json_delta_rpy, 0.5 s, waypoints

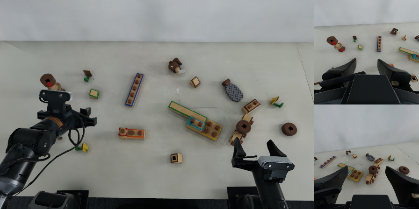R 180 -292 178, 96 1 -29, -3 -99 -13, 99. L 267 248 222, 66 -11 -75, -14 -99 3, 56. Camera 2 2 849, 42 1 -91, 1 -100 0

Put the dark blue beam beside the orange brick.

{"left": {"position": {"x": 131.6, "y": -89.7, "z": -67.6}, "rotation": {"roll": 3.6, "pitch": 20.1, "yaw": -5.3}, "grip": 0.56}}
